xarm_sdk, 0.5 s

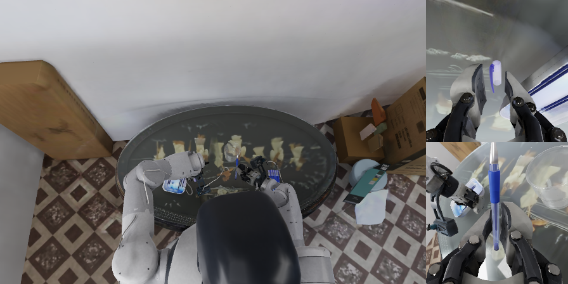R 431 -78 163, 57 77 -27, 60 -62 -51, 8. L 418 139 18, 0 -1 -100, -41 91 0, 22. Camera 19 53 1379, 41 0 -91, 3 -100 2
right.set_servo_cartesian([431.4, -77.6, 163.4, -118.3, -54.9, -12.6])
right.set_gripper_position(52)
left.set_servo_cartesian([417.9, 138.6, 18.1, -179.8, -0.3, -155.6])
left.set_gripper_position(150)

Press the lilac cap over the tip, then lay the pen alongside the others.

right.set_servo_cartesian([431.5, -77.7, 163.6, -118.3, -54.9, -12.6])
right.set_gripper_position(0)
left.set_servo_cartesian([417.1, 139.6, 12.5, -179.9, -0.4, -155.6])
left.set_gripper_position(142)
